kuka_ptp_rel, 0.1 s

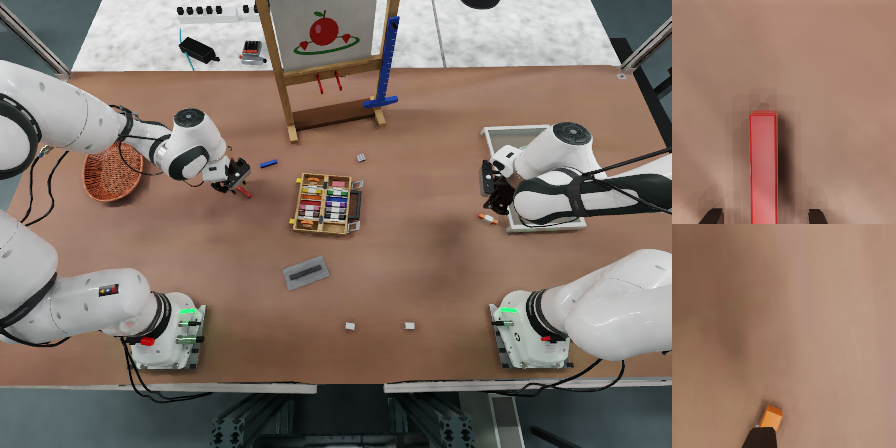R joints 36 -15 -28 -168 -14 154 -63, 323 -451 90, 1 1 -100, 100 -8 1, 0. L joints 13 20 -27 -142 27 159 90, 443 381 15, 0 0 -100, -78 63 0, 45. Camera -58 18 928, 36 1 -93, 0 -100 -1

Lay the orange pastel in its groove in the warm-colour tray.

R: PTP_REL {A1 0.32, A2 -0.10, A3 0.09, A4 0.00, A5 0.30, A6 0.10, A7 0.16}
R: GRIP(0.2)
L: GRIP(44.2)
